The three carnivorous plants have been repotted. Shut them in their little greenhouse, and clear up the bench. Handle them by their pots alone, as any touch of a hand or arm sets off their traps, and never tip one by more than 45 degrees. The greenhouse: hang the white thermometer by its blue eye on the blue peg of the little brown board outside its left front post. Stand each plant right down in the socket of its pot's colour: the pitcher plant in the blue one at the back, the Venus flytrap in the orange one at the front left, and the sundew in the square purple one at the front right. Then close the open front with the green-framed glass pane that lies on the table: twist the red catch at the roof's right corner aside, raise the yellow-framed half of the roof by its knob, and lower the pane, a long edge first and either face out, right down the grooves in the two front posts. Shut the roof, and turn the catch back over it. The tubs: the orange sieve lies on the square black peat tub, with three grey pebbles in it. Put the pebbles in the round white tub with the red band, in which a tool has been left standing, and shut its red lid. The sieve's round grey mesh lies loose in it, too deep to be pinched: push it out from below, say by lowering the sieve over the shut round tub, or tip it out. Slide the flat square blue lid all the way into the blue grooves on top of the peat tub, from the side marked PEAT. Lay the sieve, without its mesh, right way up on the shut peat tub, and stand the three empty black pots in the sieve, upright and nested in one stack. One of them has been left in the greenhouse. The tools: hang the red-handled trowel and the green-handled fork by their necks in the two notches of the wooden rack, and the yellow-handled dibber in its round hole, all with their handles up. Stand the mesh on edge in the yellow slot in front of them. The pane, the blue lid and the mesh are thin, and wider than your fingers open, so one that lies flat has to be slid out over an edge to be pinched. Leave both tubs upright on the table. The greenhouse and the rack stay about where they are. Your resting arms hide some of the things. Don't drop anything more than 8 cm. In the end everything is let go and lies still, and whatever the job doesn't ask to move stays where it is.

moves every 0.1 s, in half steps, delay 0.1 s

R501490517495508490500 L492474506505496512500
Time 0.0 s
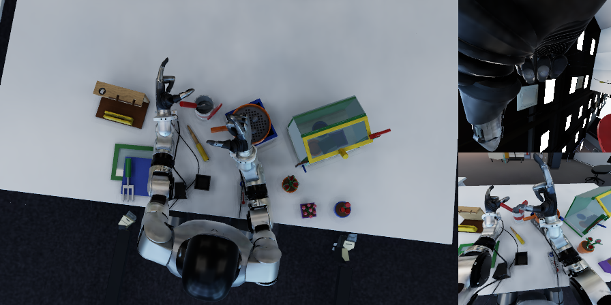C581 R499812314410466526458575450092e529848255 L471834355578474557439485578088e457837277

R503478534489516480500 L484448512510492522500
R508460559482528468500 L478424510519490535500
R512450574478534460500 L473414507523490542500
R523448584471542458500 L473428494524496540500
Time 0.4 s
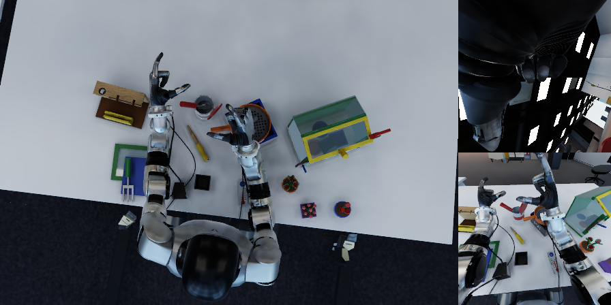C581 R499808320409481537463577448092e530846257 L468825357578481559438471573088e454837277

R534452585465548456500 L472446481523500536500
R553458582460552459500 L468470459523508534500
R567462578455556462500 L465484442525512534500
R589472566453556470500 L456500421527514537500
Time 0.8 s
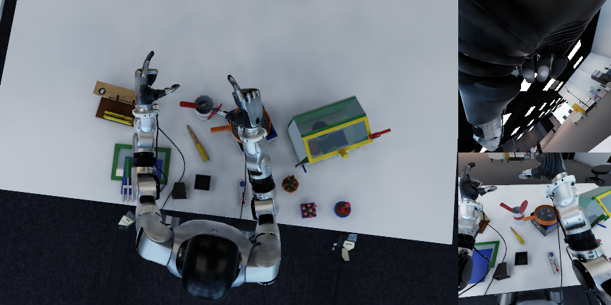C581 R504799334421515559470575441092e532838265 L462818353582492557448449568088e446836275

R600478550451554475500 L453516405526518539500
R623488528447550482500 L453520405523516536500
R638496511443548490500 L457518412520514533500
R653504488443542496500 L462512431515510527500
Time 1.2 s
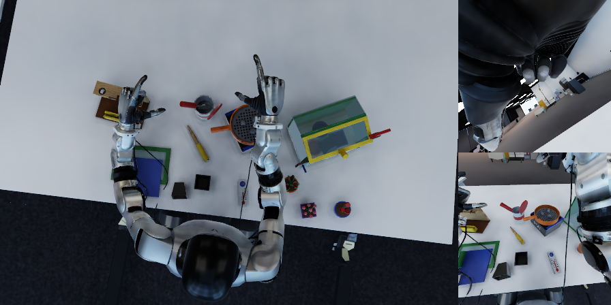C581 R521794342445546570462561430092e537826270 L454823337587507548469431566088e436839266

R652508471444534498500 L465510442512508522500
R645514453448526501500 L471508458508504515500
R645514444449524502500 L472508469505502512500
R635518435451518503500 L478500483503498505500
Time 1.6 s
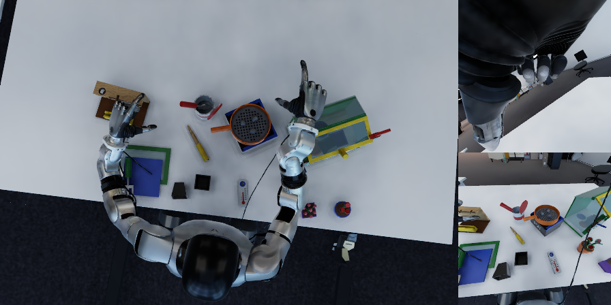C581 R548796336460570559448536423092e549817268 L450826328589516543483424563088e431839261

R633518428454514501500 L481496492
R622528425454508499500 L486494498
R619530422455508497500 L487494500
R617534420458508494500 L485494500
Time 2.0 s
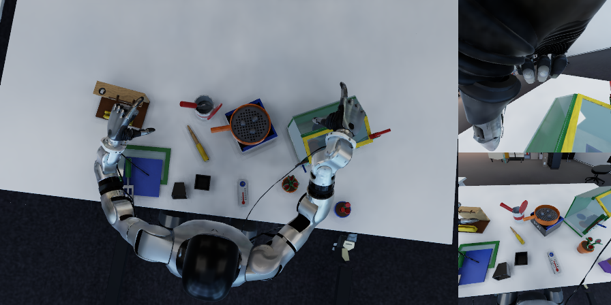C581 R572801323467586539441514421092e561811261 L449827326588518543485423563088e430838259

R613540420459508492500 L489496501
R596542428463506491500 L492498500
R582546439465506490500 L496500501
R567538449474506488500
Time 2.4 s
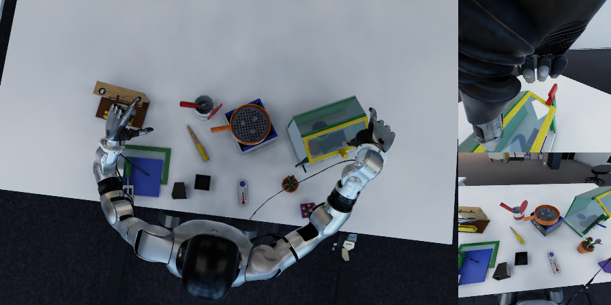C581 R591809310474595517437497423092e567807254 L448826326588517544484423562088e430838259

R558534457479506488500
R544524469484506489500
R534518477488506492500
R521508485495504496500
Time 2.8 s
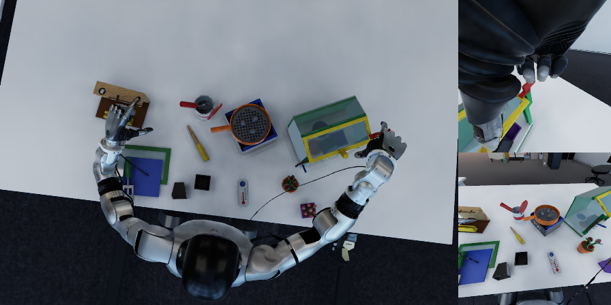C581 R599815304480598504435490425092e568806251 L447826326588517544484423562088e430838259

R513498491
R507494496
R507494496
R507494496
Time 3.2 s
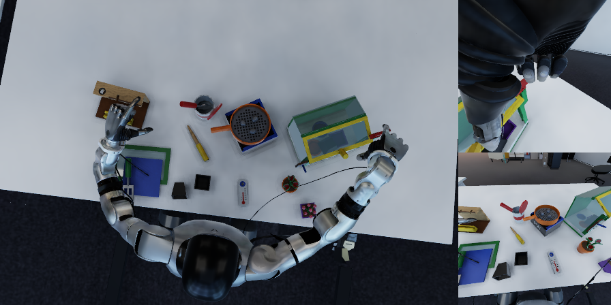C581 R600816303481598502435489425092e568806250 L447826326588517545483423562088e430838259

R505494497
R504494499
R502494499
hold
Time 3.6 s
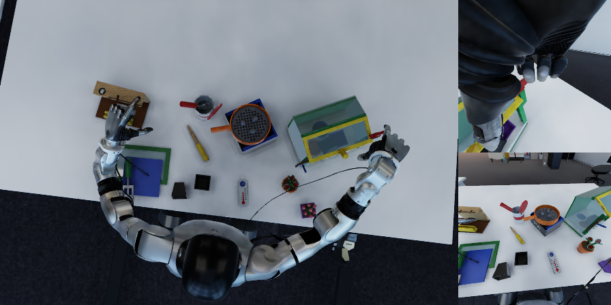C581 R601816302481598503434490425092e568806250 L447826326588517545484423562088e430838259

hold
hold
hold
R504518507
R508534515
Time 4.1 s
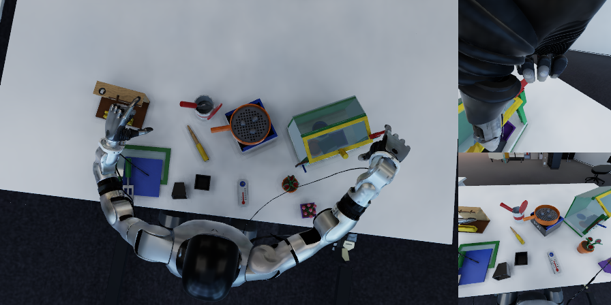C581 R601815302481598504434490426092e568805250 L448826326588517545484423562088e430838259

R513532504499498504500
R514520487496498505500
R515506471495498509500
R510498465494496513500
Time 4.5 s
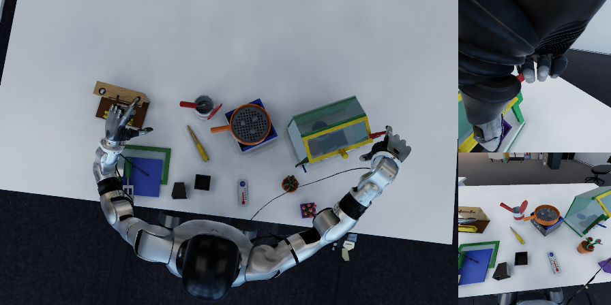C581 R604820302480598502434489426092e568806250 L448826326588517545484423562088e430838259

R499498460493496517500
R491498458492496519500
R485498466496496515500
R481494480499494512500
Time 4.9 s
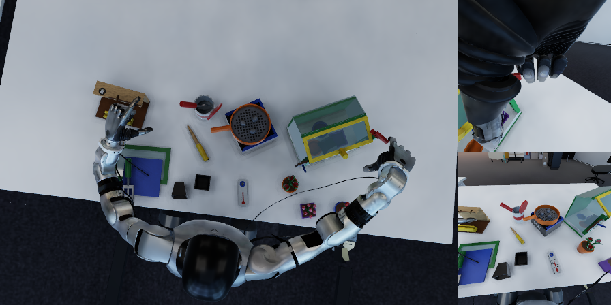C581 R605819294472596498436480426092e570804247 L448826326588517545484423562088e430838259

R486498492500496506500
R490496499
R493498502
R495500503
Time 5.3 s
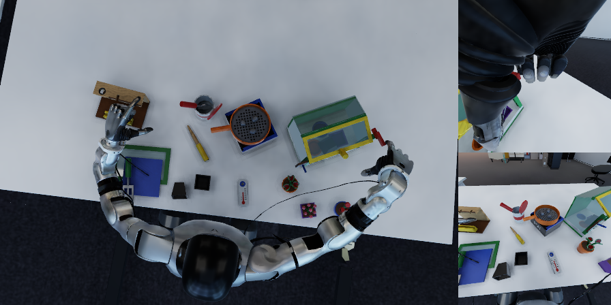C581 R603818293469595497438477425092e570805246 L448826326588517545484423562088e430838259

R497502503
hold
R495482496
R492462491
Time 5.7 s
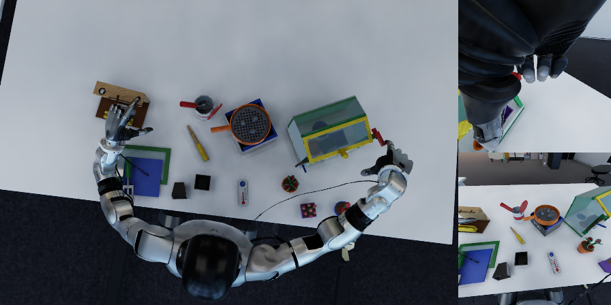C581 R603818293469595498438477425092e571805245 L448826326588517545484423562088e430838259

R505462491507496483500
R521476494513496468500
R532476497523490444500
R535462500535484431500
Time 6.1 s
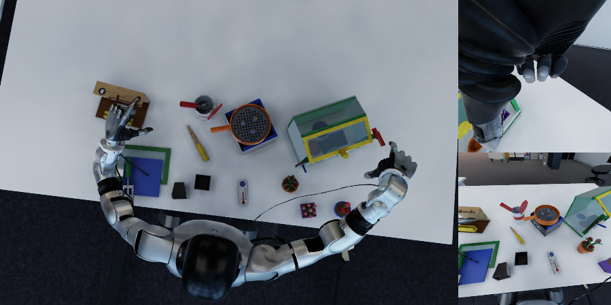C581 R605814291480598501437488423092e572806242 L448826326588517545484423562088e430838259

R538464497536478421500
R538458497536474419500
R537460496532470418500
R535464494530468419500
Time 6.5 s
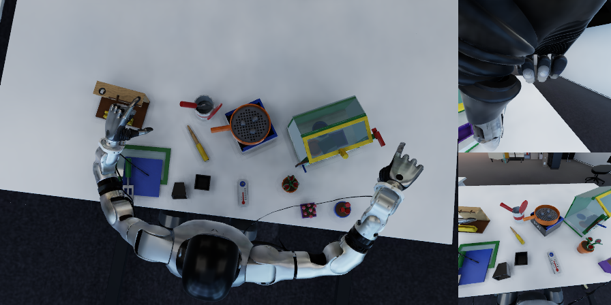C581 R612813289523596515451525417092e574811230 L448826326588517545484423562088e430838259

R532470489523466421500
R532472484520466425500
R525484484512464429500
R524498482507466433500
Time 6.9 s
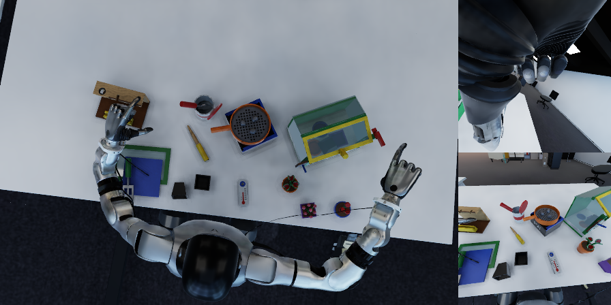C581 R617813287556575534487549414092e573814221 L448826326588517545484423562088e430838259

R513516485500464442500
R506524487497462445500
R494536492494456450500
R485550494489452451500
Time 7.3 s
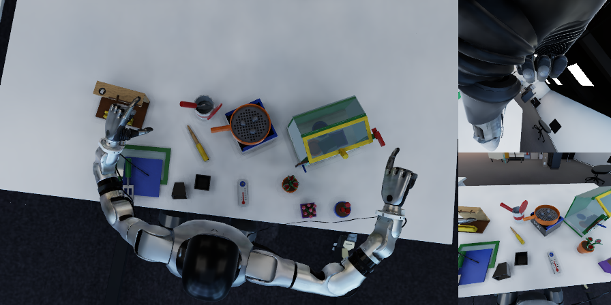C581 R618816286568552552526548416092e573815218 L448826326588517545484423562088e430838259

R466558501489448457500
R453566505490444464500
R431564515495444476500
R423560521497446482500
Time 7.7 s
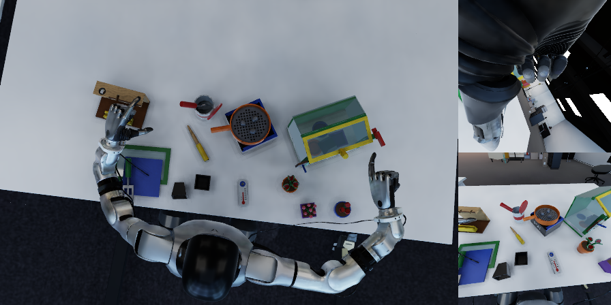C581 R610825288557539572563535431092e573817220 L448826326588517545484423562088e430838259

R425544522503456490500
R431528522506464495500
R450516515506478500500
R463506512506484500500
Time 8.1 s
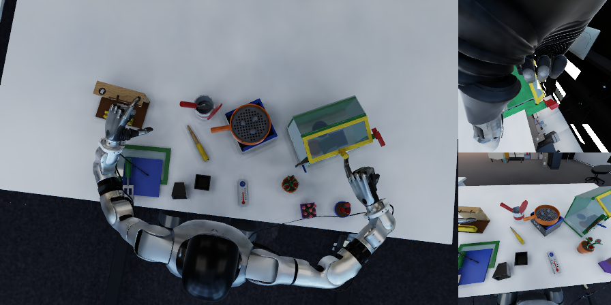C581 R597833292537536585580534451092e573822223 L448826326588517545484423562088e430838259

R482500505504492499500
R496500501e502492499
Re502490499
R504496499
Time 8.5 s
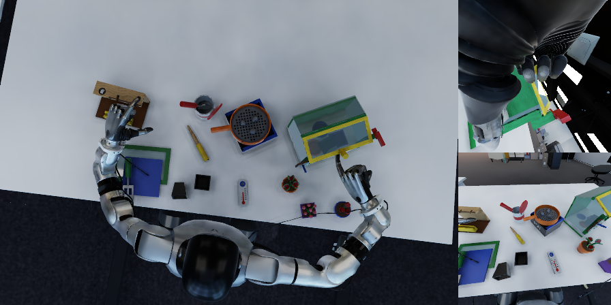C581 R593834293532535588583534456092e572823223 L448826326588517545484423562088e430838259

R507494498
R509494498
R507494498
R505496497
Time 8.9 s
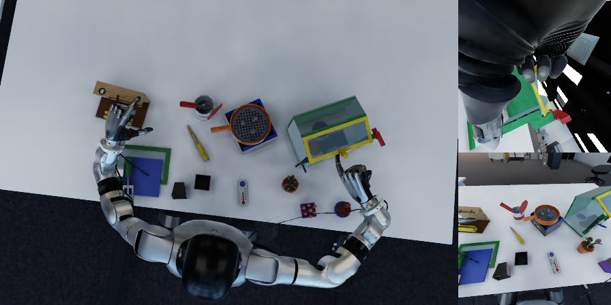C581 R594834293532535588583534456092e572822223 L448826326588517545484423562088e430838259

R502496499
hold
hold
hold
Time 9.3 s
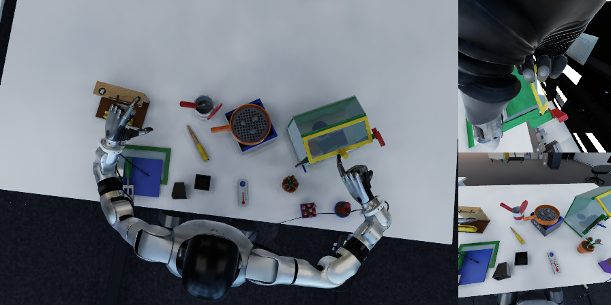C581 R594834293533534588583535456092e573822223 L448826326588517545484423562088e430838259

hold
R499500512
R498500527
R501500525498502501500
R502500515496502505500
R504488499499500510500
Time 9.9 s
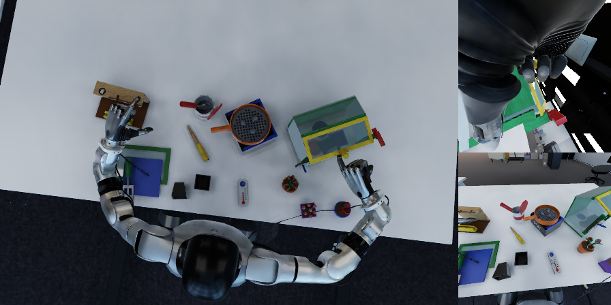C581 R594832297533533589582536456092e573822226 L448826326588517545484423562088e430838259

R505472489502498513500
R503458488506496516500
R502450492507496519500
R498452501507496519500
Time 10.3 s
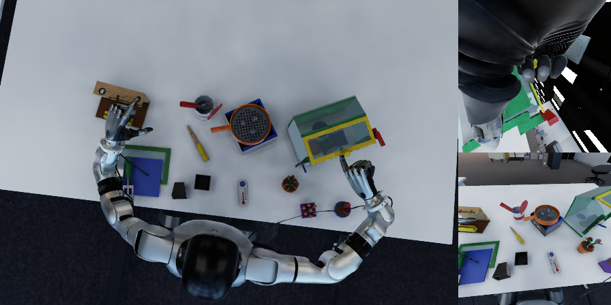C581 R595828296529535589580542457092e573820226 L448826326588517545484423562088e430838259

R496452505505498518500
R494456515506498516500
R492456521506498516500
R490464526506498516500
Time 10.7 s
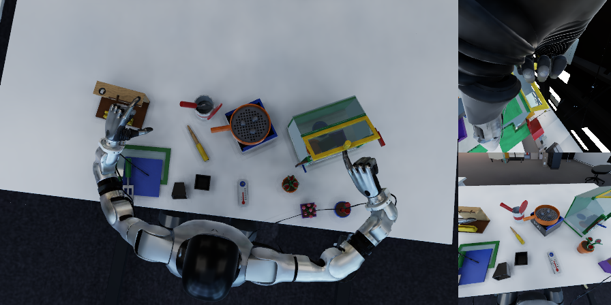C581 R594819297525534591576551460092e573817228 L448826326588517545484423562088e430838259

R488476528503496518500
R486482533503496518500
R483488537504496516500
R482496541502498515500
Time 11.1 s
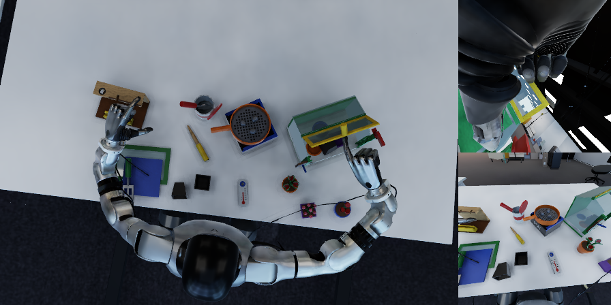C581 R592813303520533592572560464092e573816233 L448826326588517545484423562088e430838259

R483500543500498515500
R484504539499498512500
R486510533497498510500
R492512519
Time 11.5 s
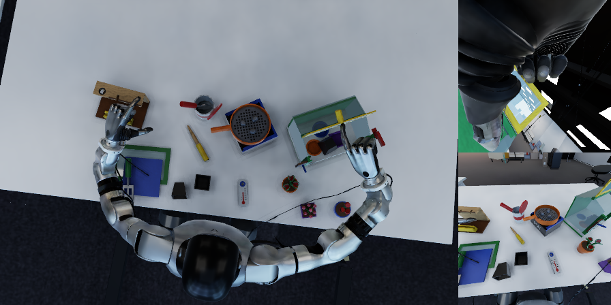C581 R589811309516532593567566466092e572817239 L447826326588517545484423562088e430838259

R495512511
R494510505
R494508505
R493506504
